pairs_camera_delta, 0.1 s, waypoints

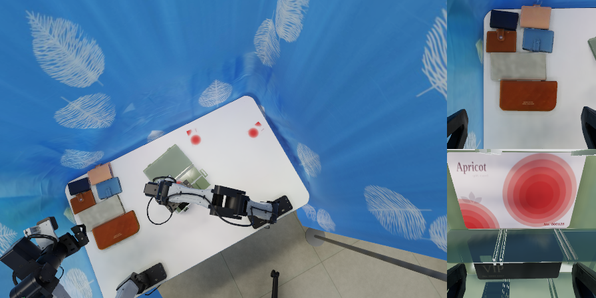R -183 217 1137, 8 28 96, 73 -67 13, 91. L -509 282 834, -21 -21 95, 88 -46 9, 98. Camera 1192, -1 -23 -97

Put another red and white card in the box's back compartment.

R: position x=+0 y=-6 z=-21 rotation rx=-0.5 ry=-0.1 rz=+0.1 grip=-1 | L: position x=+0 y=+0 z=+0 rotation rx=+0.1 ry=-0.1 rz=+0.0
